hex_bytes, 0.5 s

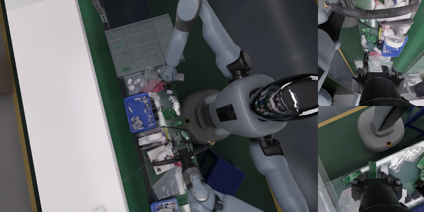R 86 1180 307, 10 100 -1, -14 0 -99, 34. L 95 831 -49, -20 70 68, -96 0 -28, 45. Camera 1200, 0 99 13, 100 0 0

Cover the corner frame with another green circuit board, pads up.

81482072B7F37FA863AA280080080080080080090E
